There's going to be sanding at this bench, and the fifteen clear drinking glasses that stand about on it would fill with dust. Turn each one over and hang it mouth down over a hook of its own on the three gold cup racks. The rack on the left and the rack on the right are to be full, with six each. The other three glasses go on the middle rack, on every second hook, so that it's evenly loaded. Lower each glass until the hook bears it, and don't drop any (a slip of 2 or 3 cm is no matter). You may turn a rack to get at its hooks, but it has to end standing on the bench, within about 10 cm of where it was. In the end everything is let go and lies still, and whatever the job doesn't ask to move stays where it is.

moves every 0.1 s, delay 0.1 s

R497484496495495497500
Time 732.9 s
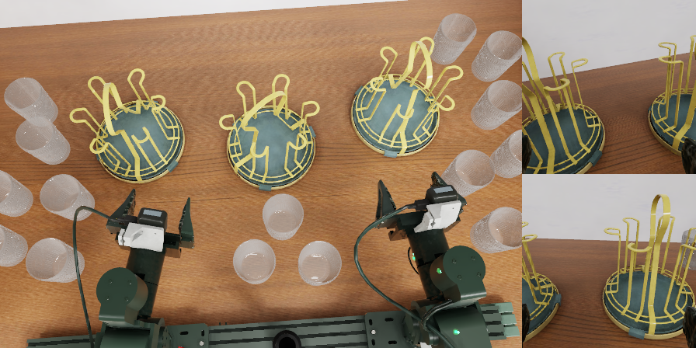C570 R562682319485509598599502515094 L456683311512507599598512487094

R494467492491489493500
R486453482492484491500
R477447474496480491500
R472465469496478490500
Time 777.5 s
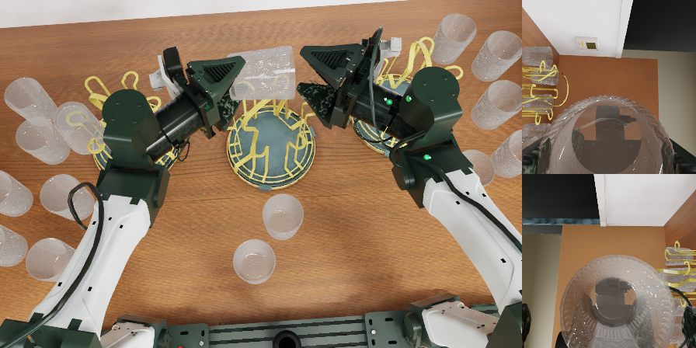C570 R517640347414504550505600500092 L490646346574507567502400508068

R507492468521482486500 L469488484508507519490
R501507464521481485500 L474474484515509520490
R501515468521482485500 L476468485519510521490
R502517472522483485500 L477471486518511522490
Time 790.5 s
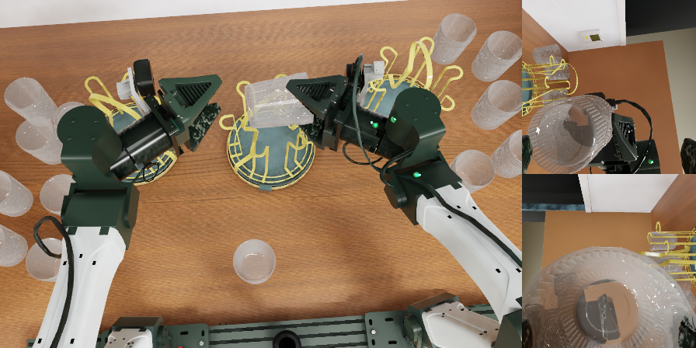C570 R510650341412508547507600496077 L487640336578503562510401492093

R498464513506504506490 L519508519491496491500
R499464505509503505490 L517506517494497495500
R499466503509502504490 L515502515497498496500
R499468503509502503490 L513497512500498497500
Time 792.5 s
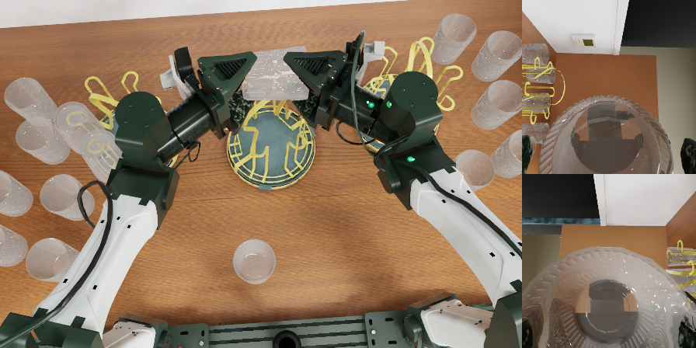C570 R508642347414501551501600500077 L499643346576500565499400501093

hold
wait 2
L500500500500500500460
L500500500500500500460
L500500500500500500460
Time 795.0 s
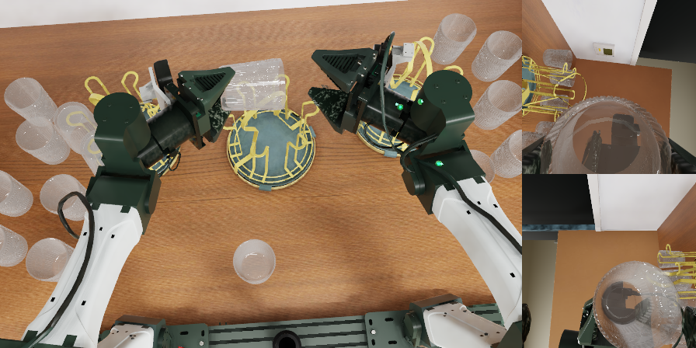C570 R522642344416507554507600497093 L488650344571516568507401516068

R534531484500501481500 L476464488506496515490
R529527487501501482500 L479465490507496514490
R529520487504501481500 L477467492507495515490
R532518488505501479500 L474472493504493517490
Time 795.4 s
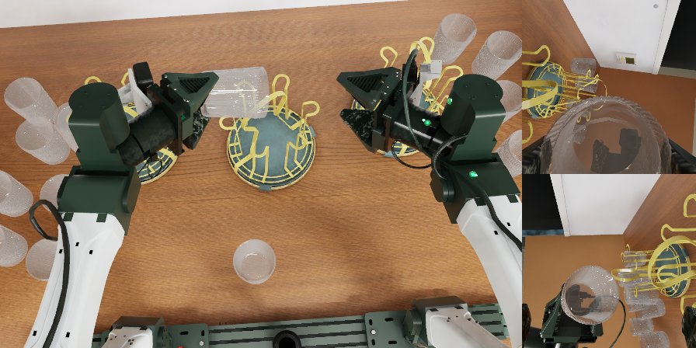C570 R531651340420524555522597488093 L482647340566527570518404520068

R526510493507500483500 L478474495505494514490
R526508494508500481500 L476472495506493516490
R530513491505501478500 L474474492503492518490
R537518490504503474500 L470474492501490520490
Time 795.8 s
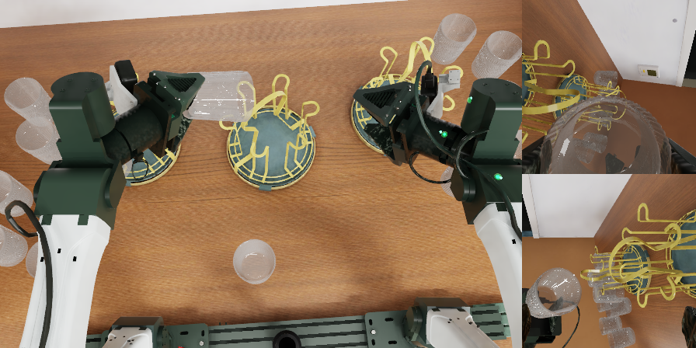C570 R541657335428542555540590484093 L475646338555544571534411530068

R540517492505503472500 L468473494502490521490
R541519493505503471500 L467477495501489522490
R541521493504504471500 L466484496498489522490
R542522492502504470500 L466489498496488522490
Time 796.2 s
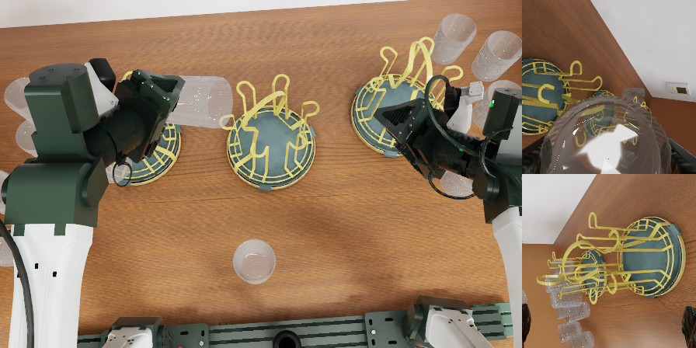C570 R551662332440556557557580482093 L468641334539556573547420536068

R542522491500504470500 L466491498496488523490
R544523491499504470500 L465493497496488523490
R545524491499505470500 L465494495495487523490
R546526489498505471500 L466498494494488523490
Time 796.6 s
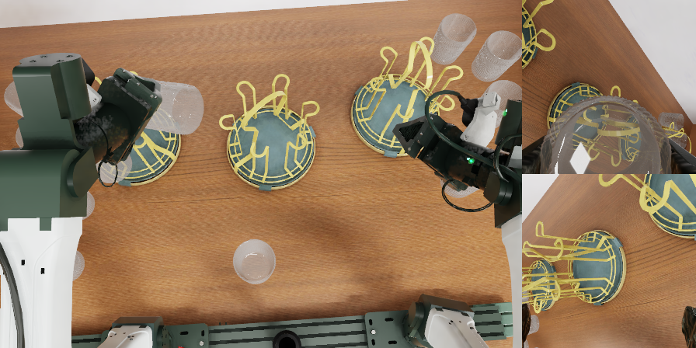C570 R565669329463571560578559478093 L456641332513570570560438551068

R546530486495505471500 L467501494494487523490
R533530486493504479500 L475499496497491517490
R532535484491504480500 L478503496496491516490
R535537483491505480500 L479508495495490517490
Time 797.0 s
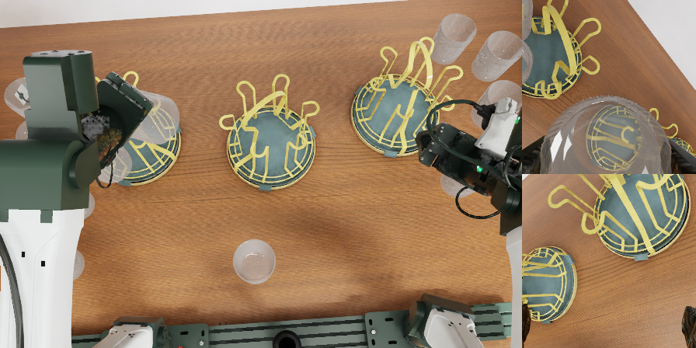C570 R575672327483576562588540475093 L449643331494575566565453560068

R531533484492504483500 L483508495495491515490
R533534485493504482500 L483514495495491515490
R535534485493504482500 L484522495493490515490
R534535484492504482500 L485524495493490515490
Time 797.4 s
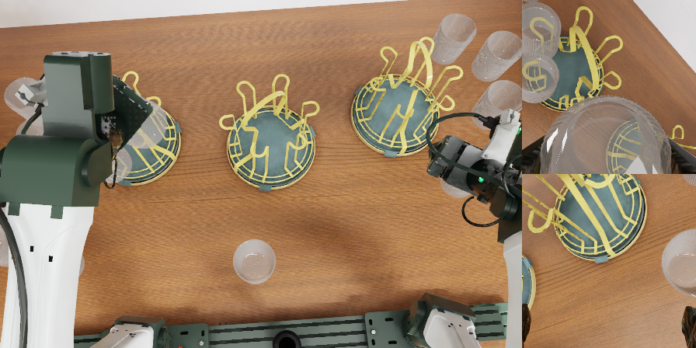C570 R584678325497579561592526470093 L446646330481576562567465565068

R530534486491503485500 L487521498495490512490
R525532488492503487500 L489518499497491510490
R521531489492502490500 L491516499497492508490
R517530489492502492500 L492514498497493507490
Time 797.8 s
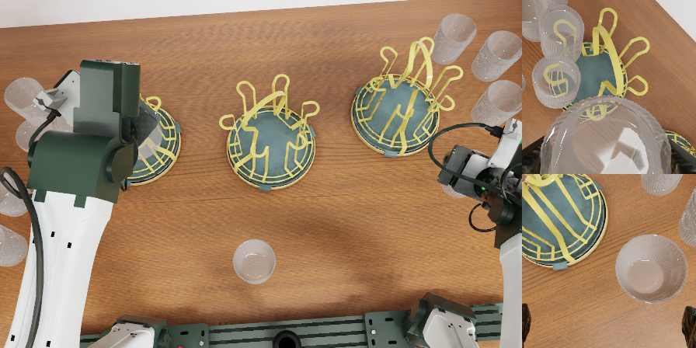C570 R593684324512579560593511466093 L444654329468577556567477570068

R514528489492502494500 L493511499498493506490
R511527490492502495500 L493510499499494505490
R510526490492502496500 L494509499499495504490
R510527490492502496500 L494509498499495504490
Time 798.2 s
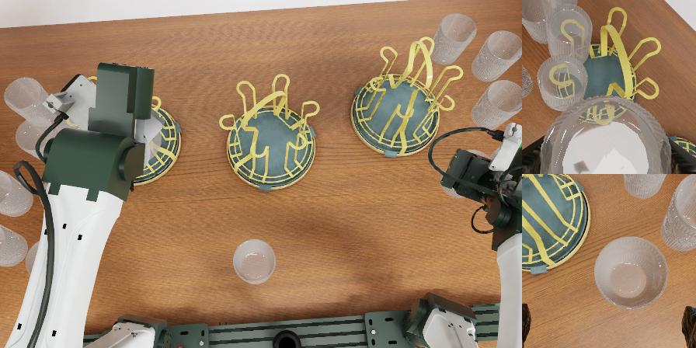C570 R596686324517579559593506465093 L444657330464576554566480572068

R509527490492502497500 L495508498499495504490
R508527489492501497500 L495508498498495504490
R506525490492501498500 L494505498499496503490
R504523490492501499500 L494504498499496503490
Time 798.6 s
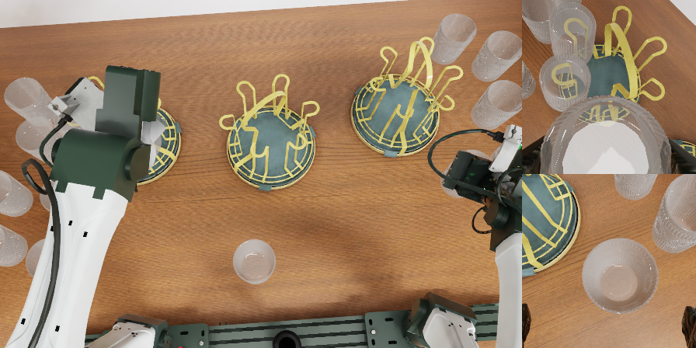C570 R598688323521578558593502464093 L444659330461576553565482574068

R503521490493501500500 L495502498499497503490
R502521490493501500500 L495502498499497503490
R502521490493501500500 L495502498499497502490
R502520491493501500500 L495502498499497502490
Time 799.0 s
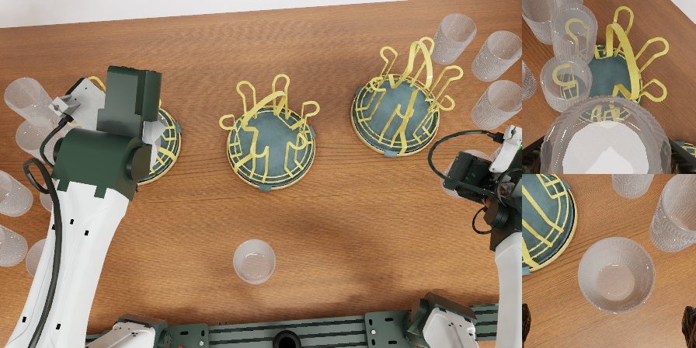C570 R599689323522579558593501464093 L443659330461576552565483574068

R502516492495500500500 L496502498499497502490
R501509495497500500500 L497502498
R500504498 L498502498
L499501498
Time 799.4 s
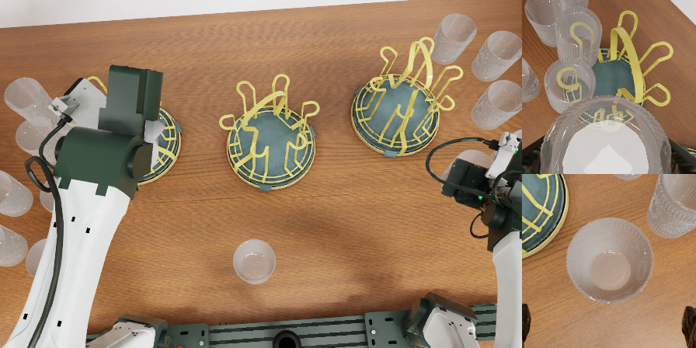C570 R599693321522582554593499463093 L442659330458575551564484576068

hold
hold
hold
hold
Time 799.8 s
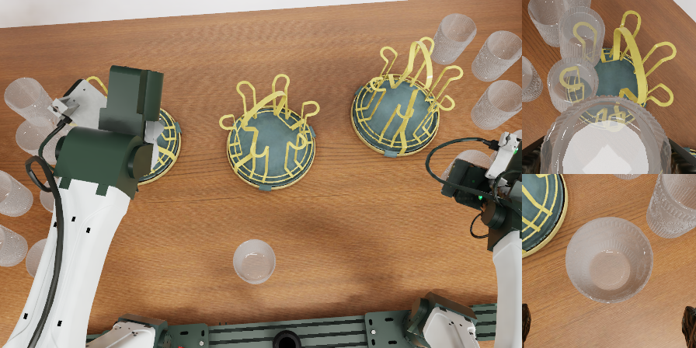C570 R599694321522582553593499463093 L442659329458575551563484576068

R501504502 L501504500
R502508505 L501509501
R502511506 L501512502
R502513505 L501510504501501499490
R502513506 L500508504
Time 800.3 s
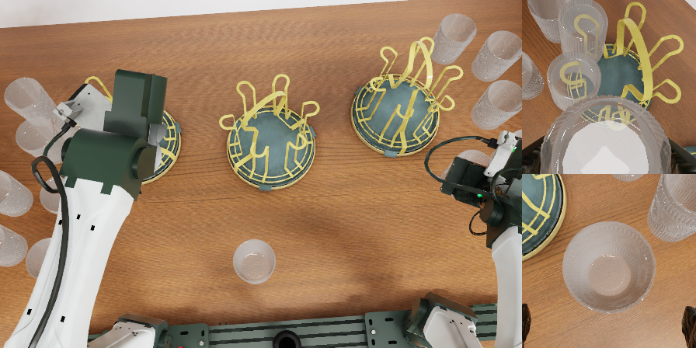C570 R600696323522581554593499463093 L442663329457576549564486576068

R502513506 L500508505
R502513505 L500509505
R502512505 L500509506
R502512505 L499511506500501498490
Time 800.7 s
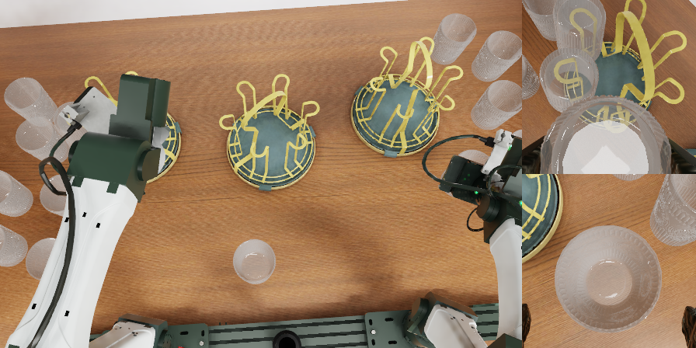C570 R601700325522581554593499463093 L443667330458576550563486576068

R502513506 L499514507
R502513506 L500521509
R502513505 L500526510497501498490
R502513505 L498529510495501498490
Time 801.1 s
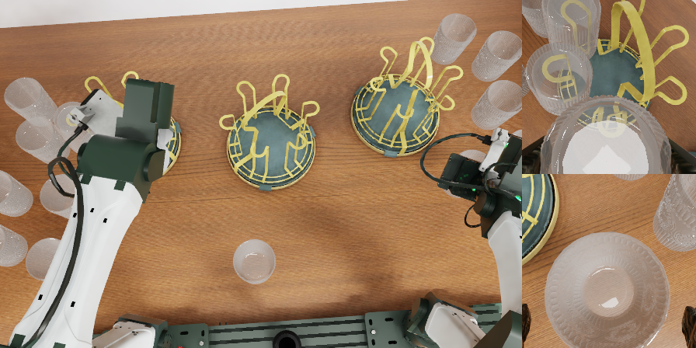C570 R602704328522581554593499463093 L443672332458576550564485576068

R502513506 L498530511493502497490
R502512505 L498527510493502497490
R501511504 L499523509493502498490
R501509503 L500519507495502498490
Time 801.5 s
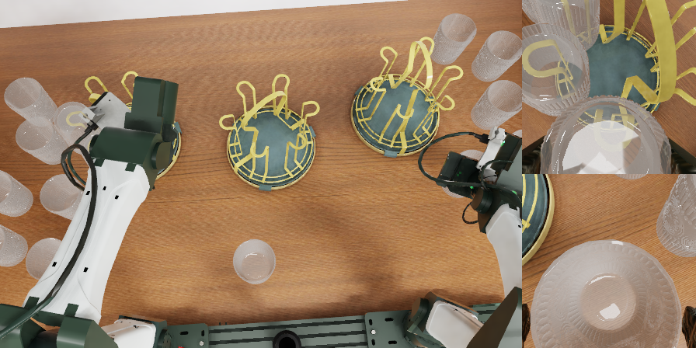C570 R603708330522581554593499463093 L443682335458580543564492577068

R500506502 L499512506497502498490
R500505501 L499509505498501498490
R500505502 L499509504498501498490
R500505502 L499510504498501498490
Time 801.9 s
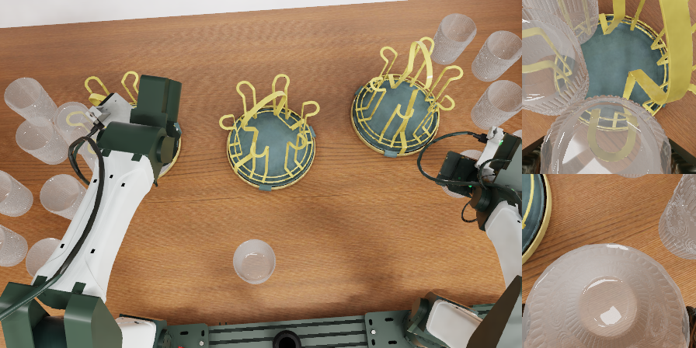C570 R603709331522581554593499463093 L443686336459582540564494577068

R500506501 L499510504498501498490
R500505501 L499510503498501498490
R500505501 L499510503497501498490
R500504501 L499509503
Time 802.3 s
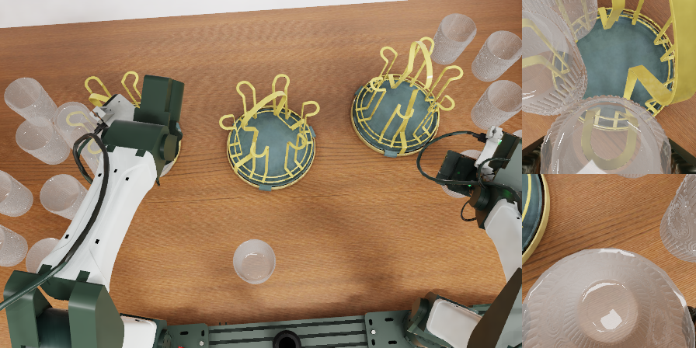C570 R604710332522581554593499463093 L443689336459583538564497577068

R499503500 L499505503
R499502500 L499504503
L499504503
L499505503
R499502500 L499504503
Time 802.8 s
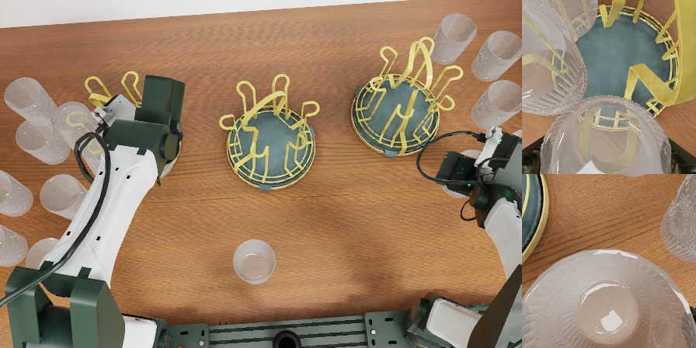C570 R604711332522582553593499463093 L443689337459583538564497577068

R499502499 L500504502
L501504501
L502504500
L502504500
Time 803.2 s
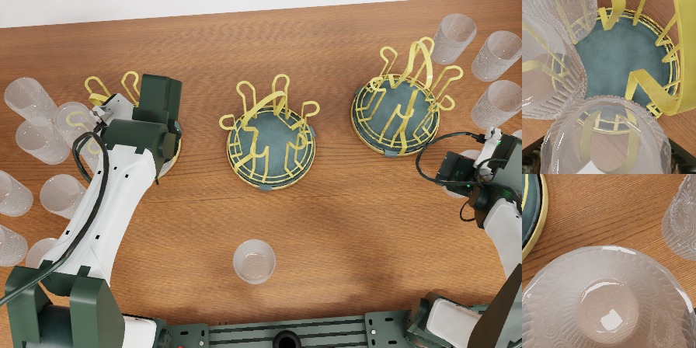C570 R604711332522582553593499463093 L442689337459583538564497576068

L502504500
L502504500
L502504500
L502504499
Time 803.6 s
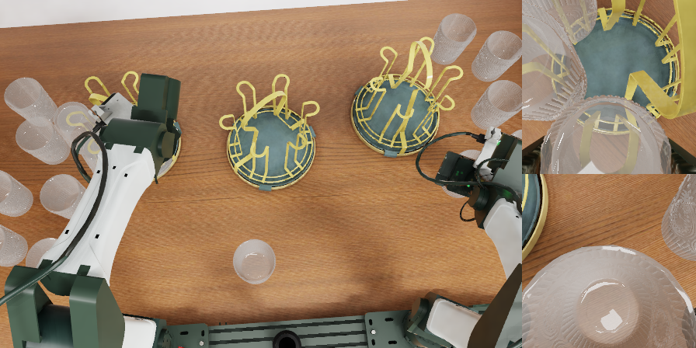C570 R604711332522582553593499463093 L442689337459583538564496577068

L502504499
R500500501500500500460 L503503499499501499526
R500500501500500500460 L502503499499500499526
R500500500500500500460 L502503499499500500522
R500500500500500500460 L500497499
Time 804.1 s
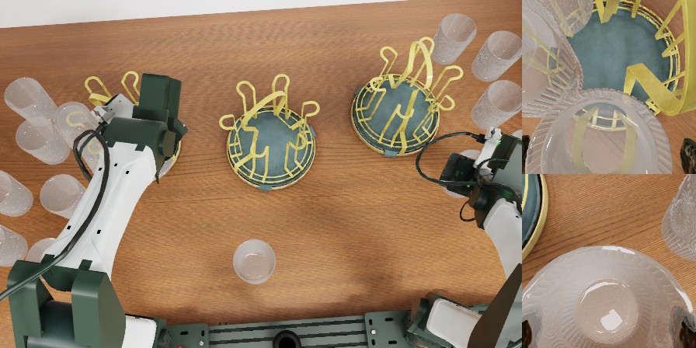C570 R604711332522582553593499463077 L443691337461585537565497576092

R500500500500500500460 L498495499
L498495499
R500485500 L498490498
R500471500 L498485497503499502500
R498456502502499502490 L499482498503499502500
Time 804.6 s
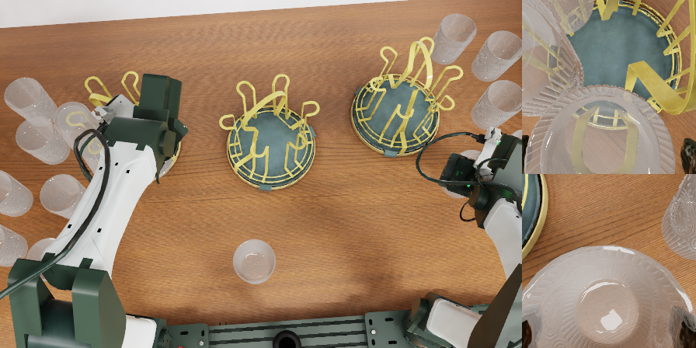C570 R603711330521583551593499463077 L443692337461585536565498576093

R497443509506499502490 L499479499504499502500
R498433517510498502490 L501477501505499501500
R490431521513498506490 L502475503506499501500
R481436520513497510490 L503473503506500500500
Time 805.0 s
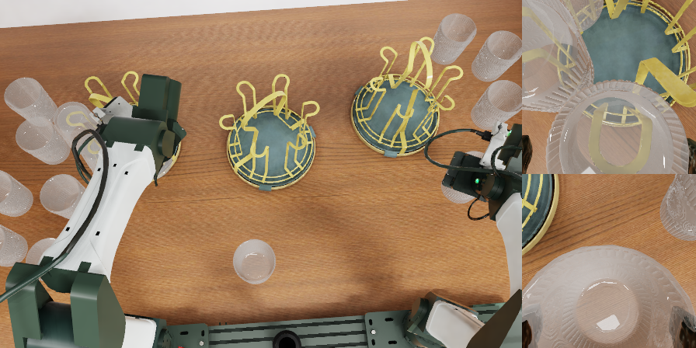C570 R601702328516587546593501464077 L442690335460585534565500576093

R475441517513497514490 L504474502506500500500
R469443517513496516490 L504472502506500500500
R463444518513495518490 L505471502505499500500
R466449517513496516490 L504473503506499500500
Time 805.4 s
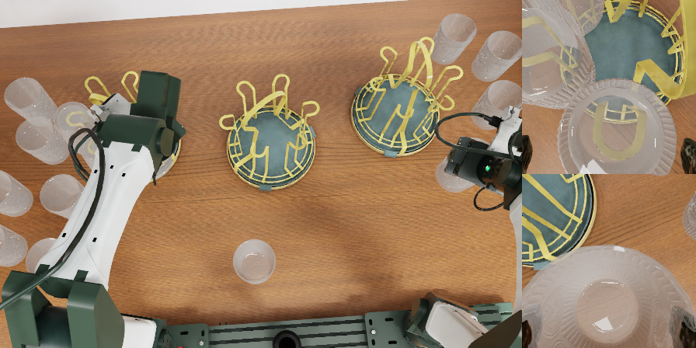C570 R594691330503587548593516465077 L443687334460585534565500576093

R463451516513496518490 L503472505506498501500
R460451513512495520490 L501471505505497501500
R466455512511496517490 L501472506506497501500
R464453512512495519490 L498476509505496501500
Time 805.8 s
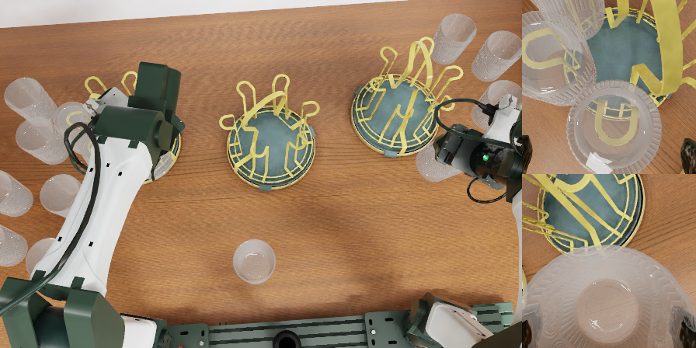C570 R584684332487585552589533469077 L443681335460585535564499577093

R460452511512495521490 L496479509503494501500
R466457509511495518490 L496483510503495501500
R462455508511495520490 L494487511503493502500
R459452508511495522490 L492489511502492502500
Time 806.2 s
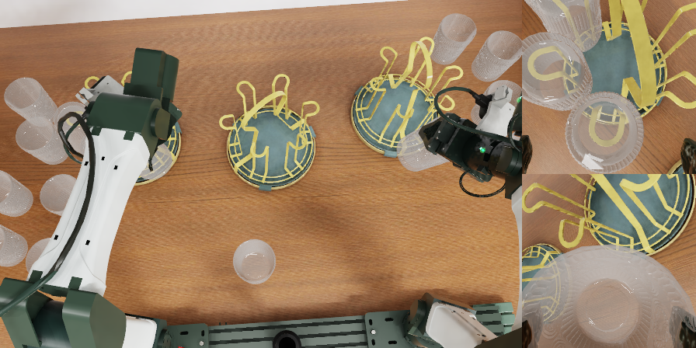C570 R575678334472579554583549472077 L443676337458584535561497579093

R465455507511495518490 L493490510502493502500
R463452507512495520490 L492490510502492502500
R460449508512494523490 L489490510502491502500
R466454505510494519490 L490492510502493502500
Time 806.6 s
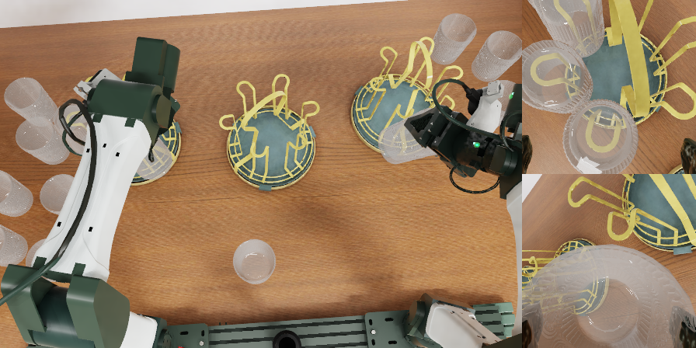C570 R566673336458571556574563476077 L442674339456584532557499582093

R463455502509494521490 L489492510502492502500
R459452503510493523490 L489492510502491502500
R465457501509494519490 L490493510502492502500
R462461496506493522490 L489494510502492502500
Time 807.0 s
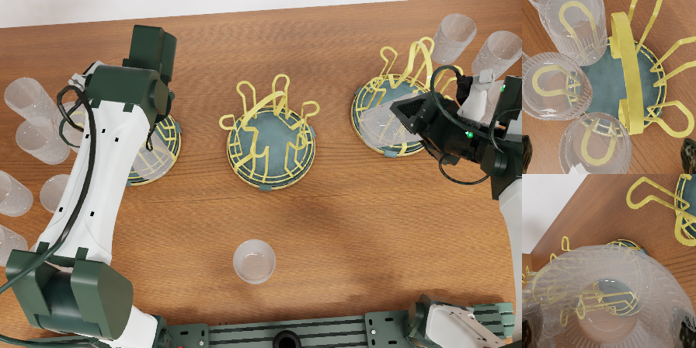C570 R557665340444559559562576483077 L440672341453583530552499585093

R459463496505493523490 L488493511502492502500
R464469493504493520490 L489493510502493502500
R462470490501493522490 L489494510502492502500
R460468492502493523490 L488495511501492503500
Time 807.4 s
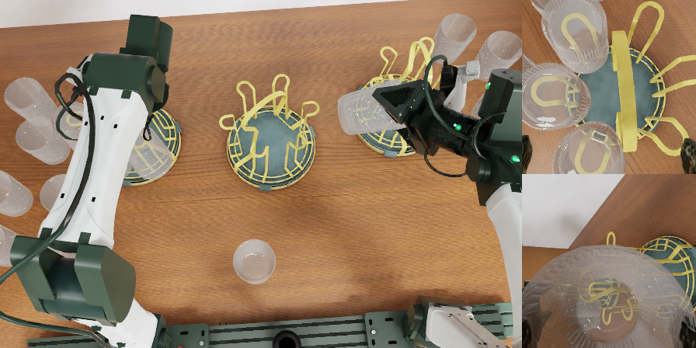C570 R547659342433544560549587490077 L438672344451583527547499588093

R465470492501493520490 L488496510502493503500
R464472490499493520490 L487497511502492502500
R462470492500493521490 L486497512502492502500
R464472492500493519490 L486497513502493502500
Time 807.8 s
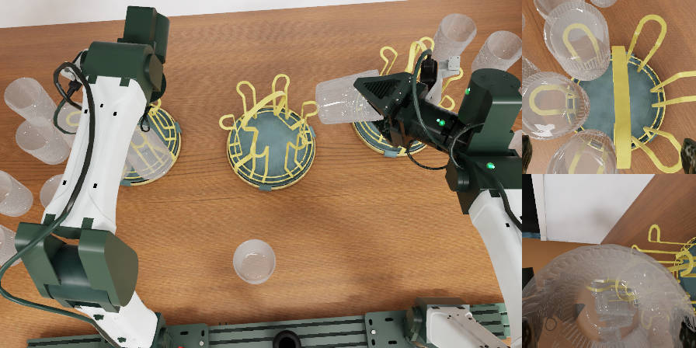C570 R537653343424528559533594497077 L436671347449582524542500591093

R463476493497494519490 L486501511501495502500
R462479498497494519490 L487503510501496502500
R461482502496495518490 L487503511501497502500
R475491502493498512490 L490501510501498502500
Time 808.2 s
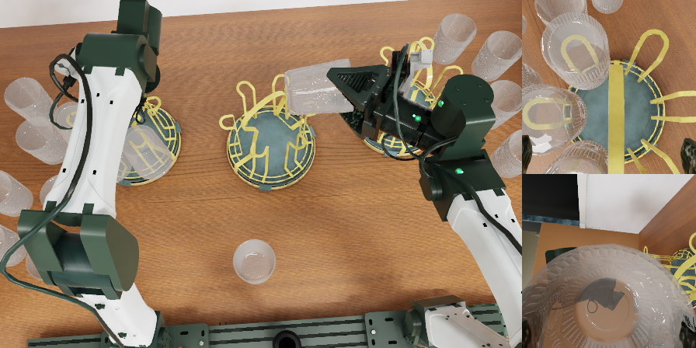C570 R524644342415510553514599505077 L432673349447582522538500592093

R481495504494500508490 L492501509
R483491506498502506490 L493501508
R481490507500501506490 L493502507
R484489507500502505490 L492504506
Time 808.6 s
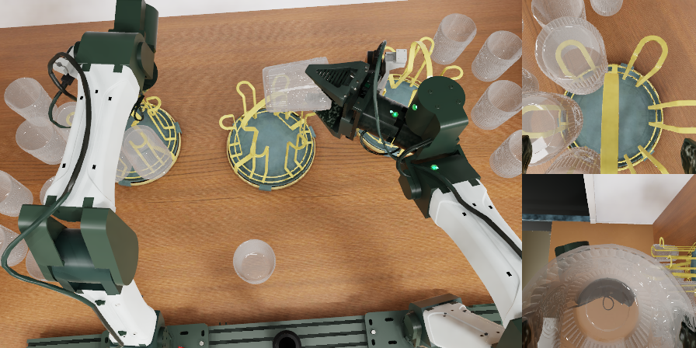C570 R515645344414506550506600499077 L431674351447582522537498593093

R488487506501502504490 L493505504
R490484505502502504490 L494506503
R491481504504501504490 L494507502
R491480504504501503490 L494508502
